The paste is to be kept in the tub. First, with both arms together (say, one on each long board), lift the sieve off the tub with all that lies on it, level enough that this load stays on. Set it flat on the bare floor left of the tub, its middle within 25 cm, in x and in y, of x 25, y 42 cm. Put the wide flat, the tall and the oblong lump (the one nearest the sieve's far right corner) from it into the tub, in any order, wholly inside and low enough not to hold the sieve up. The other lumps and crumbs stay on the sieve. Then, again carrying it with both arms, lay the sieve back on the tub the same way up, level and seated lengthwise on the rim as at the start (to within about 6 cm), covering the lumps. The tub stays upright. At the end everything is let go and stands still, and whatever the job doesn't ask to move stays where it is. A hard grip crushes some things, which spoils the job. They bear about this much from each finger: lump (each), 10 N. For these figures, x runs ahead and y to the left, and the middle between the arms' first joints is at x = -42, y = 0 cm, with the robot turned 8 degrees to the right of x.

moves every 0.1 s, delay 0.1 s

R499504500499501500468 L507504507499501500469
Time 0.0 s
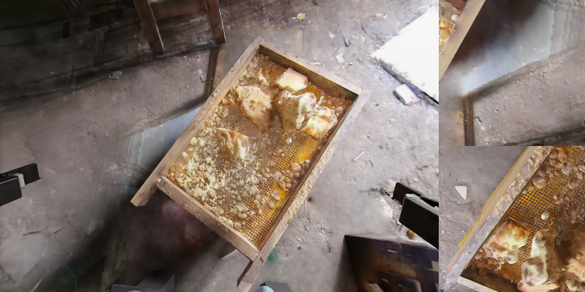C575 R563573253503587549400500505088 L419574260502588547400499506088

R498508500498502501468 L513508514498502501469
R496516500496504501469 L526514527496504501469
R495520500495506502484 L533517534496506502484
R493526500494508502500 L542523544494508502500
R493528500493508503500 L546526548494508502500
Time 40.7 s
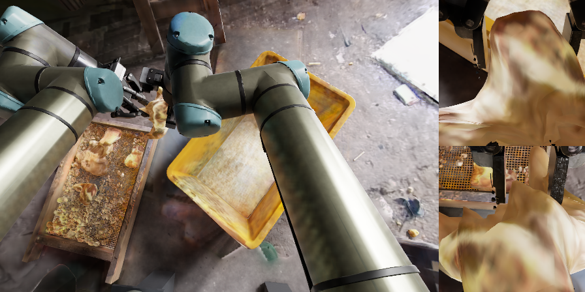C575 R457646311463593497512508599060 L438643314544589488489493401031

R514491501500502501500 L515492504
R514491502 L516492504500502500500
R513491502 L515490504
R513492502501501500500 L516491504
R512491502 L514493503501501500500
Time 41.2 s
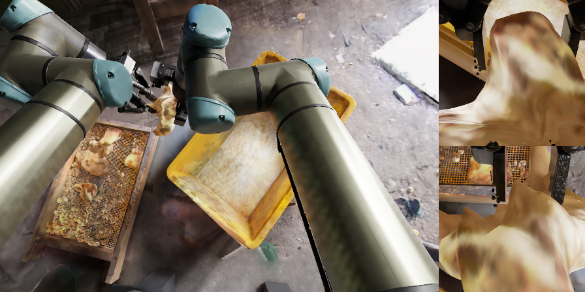C575 R464643312462593497514508599060 L445640315543589487486492401031

R513491502501502501500 L515493503
R514493502 L515494503
R515493502 L517493504500501500500
R514493502 L517493504
R514493502 L517494503
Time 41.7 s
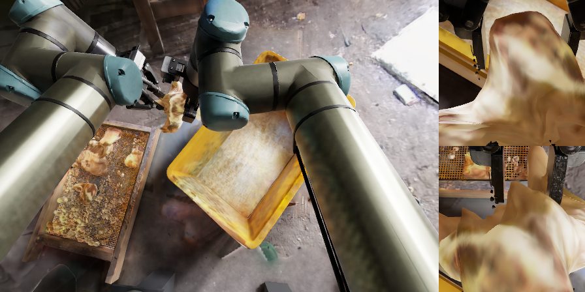C575 R470641313462592499516508598060 L451638317543589487485493401031

R514493502500501500500 L516495503
R515493503 L517495504501501500500
R515492503 L517494504
R510494502 L511496503
R509494502 L511496503
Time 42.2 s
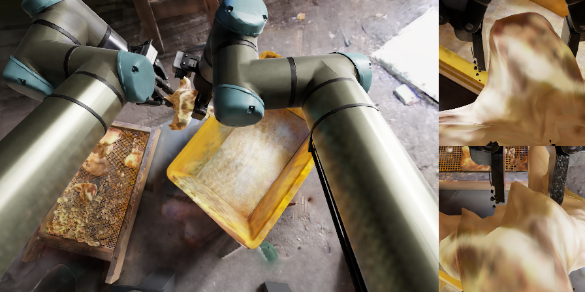C575 R477639314462593499517508598060 L458636318543590487484493402031

R511495502501501501500 L513497503
R515495503 L518497503
R515495503 L517497503500501500500
R515495503 L517497503
R515494503 L517496503
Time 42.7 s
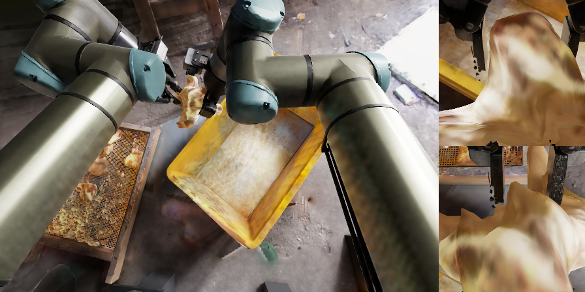C575 R483638315462592499517508598060 L464635319542590487483493402031

R515495503 L517497503
R515495503 L517497504
R510495502 L512498503
R510495502 L512498503
R511496503500500501500 L513498503500500501500
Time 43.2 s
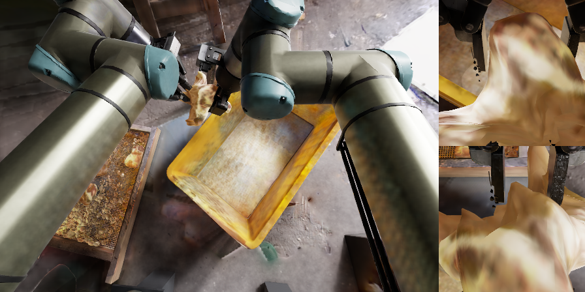C575 R489637316461592499517508598060 L470634320542590486483493402031

R515496504 L517498503
R515496504 L517498503
R515498503501500501500 L517498503
R515498503 L518498503
R515498503 L517498503
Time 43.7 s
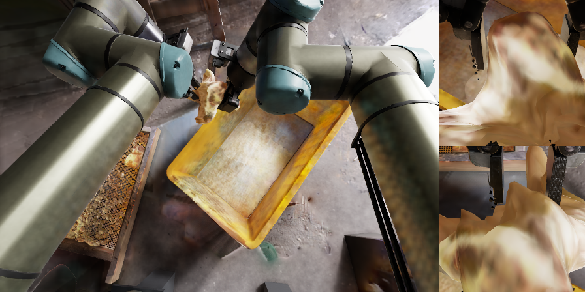C575 R497637318461592499517508598060 L477633322541590486483492402031

R515497503 L517498503
R515497504 L517499504501500500500
R515499503500500501500 L518500503
R515500503 L518501503501501501500
R515501503 L518500503
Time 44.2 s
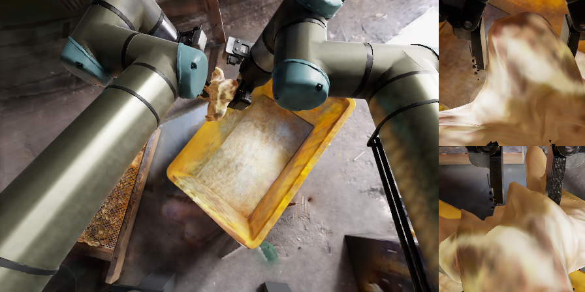C575 R503636319460592499517508598060 L484633323541590487483493402031

R515501503501501501500 L517500504
R515501503 L517501503
R515501503 L517501503
R515500503 L517501503
R510499502 L512500503
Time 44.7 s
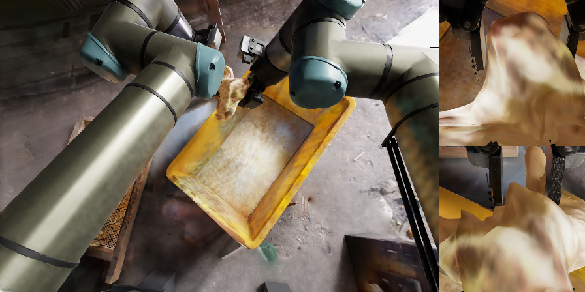C575 R510637321459591500518508598060 L491634325540591487483493402031

R509501502 L511502503500501500500
R510504502500501501500 L512504503500502501500
R514506502 L516506503
R514506502500502501500 L516506503
R513507502 L516506503500502500500
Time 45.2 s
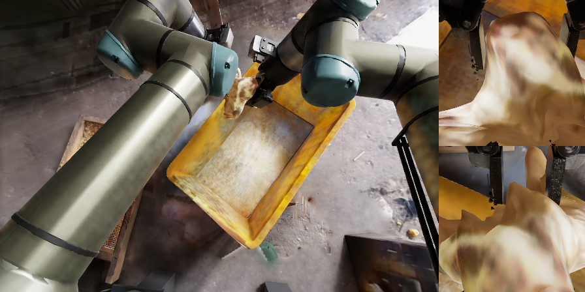C575 R516639322459591500519508598060 L497636326539591486481493402031

R513507502500502501500 L516506504
R513507502 L516506503
R511506502 L514505503500501500500
R510507502500502501500 L513506503500502500500
R510509502 L513508503
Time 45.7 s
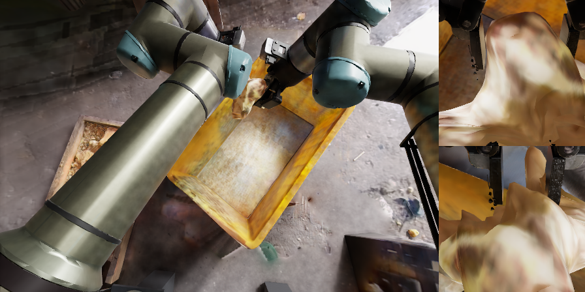C575 R522642323458591501521509597060 L503639328538591485479492403031

R510511501500503501500 L513510502500503500500
R510511501 L513511503
R510511501500503500500 L513511503500503500500
R510511501 L513511503500503500500
R510511501500503500500 L513510503500503500500
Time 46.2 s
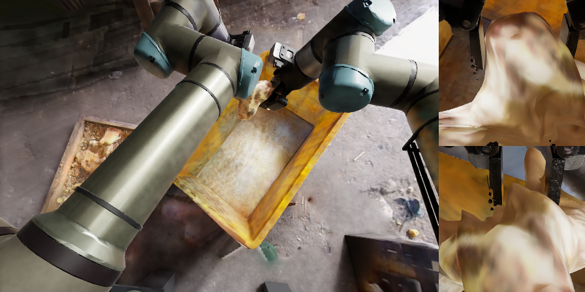C575 R527648324458591503525509596060 L509644329537591483475492403031

R509510501 L512509503
R508512500500503501500 L511510503500502500500
R507513500 L510511503500503500500
R507514500500503501500 L510513502500504500500
R507513501500503500500 L510513502500503500500
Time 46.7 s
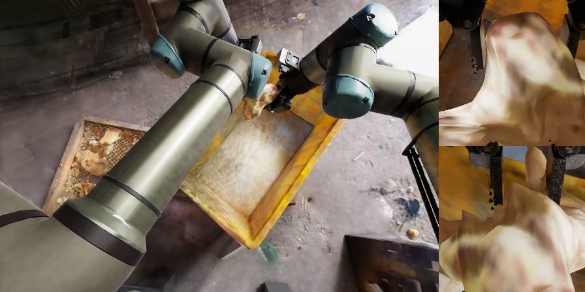C575 R531653324458591504528509595060 L513649330537591481472492404031

R507513500500503500500 L510513502500503500500
R507513500500503500500 L511513503
R507514500500503501500 L511513503500503500500
R506513500500503501500 L510512503501503500500
R506513500 L509511503501503500500
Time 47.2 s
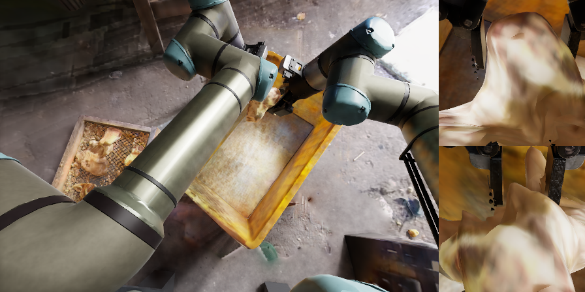C575 R535659325458591506533509594060 L516655331535591479468491406031

R506513500500503500500 L509512502500503500500
R506514500500503500500 L510513503500503500500
R506514500499503500500 L510513503500503500500
R507514500500502501500 L511513502500503499500
R507514500500503501500 L511513503500503499500
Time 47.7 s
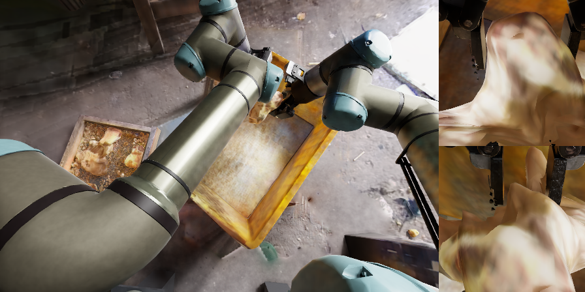C575 R538665325458591507537509593060 L520662333534591478464491407031

R507513501500503501500 L511512503500503499500
R506512501499503500500 L510512503500503500500
R506513500500503500500 L510512502500503500500
R506513500 L510512502500503500500
R506514500500503501500 L510513502500503500500
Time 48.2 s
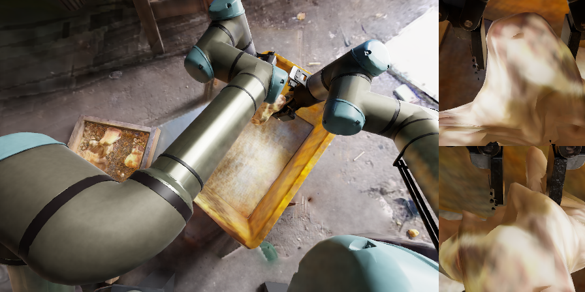C575 R542672325459591510541509591060 L524668334533591476459491409031

R506513500 L510513503500503500500
R506513500499503501500 L511513502500503500500
R506514500500503500500 L510513502500503500500
R506514500500503500500 L510513502500503500500
R506513500500503500500 L510512502500503500500
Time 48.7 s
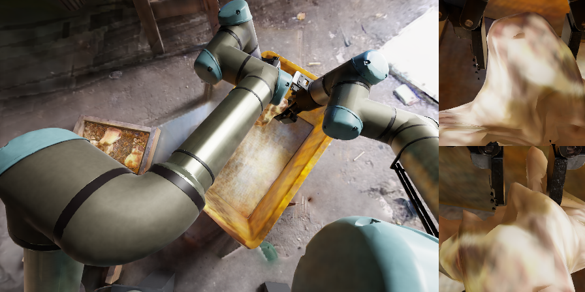C575 R544677326459591511545510589060 L528674335532591474456490411031

R506513500 L510512502500503500500
R506513500500503501500 L510513502500503500500
R506514500 L511513502500503500500
R506514500500503501500 L511513502500503500500
R505514500500503500500 L510513502500503500500
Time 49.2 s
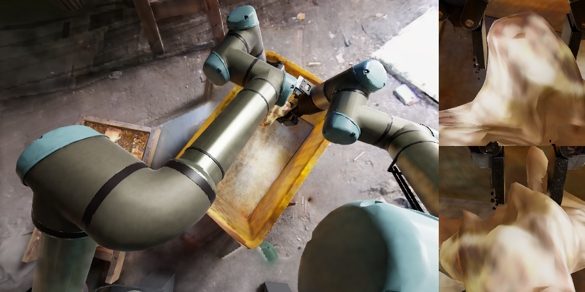C575 R548684326459590512548510587060 L532681336530591473452490413031

R506513500499503500500 L510513502500503499500
R506513500499503501500 L510512502500503499500
R506512500 L510511502500503499500
R503508501 L508507502
R502507500501502500500 L507507501500502500500
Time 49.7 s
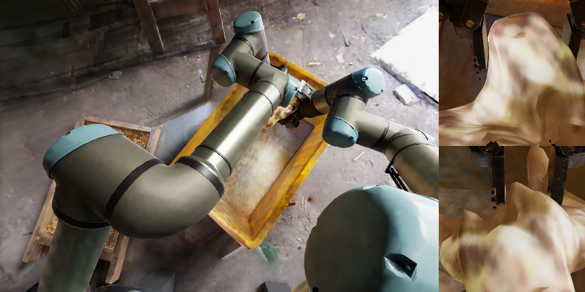C575 R551690326459590513552511585060 L535686337529591471448490415031

R503507501 L507506501
R503508500 L508507501500502500500
R503507500499501501500 L507507501
R502506501 L506506501500502500500
R502505501500502501500 L506506501
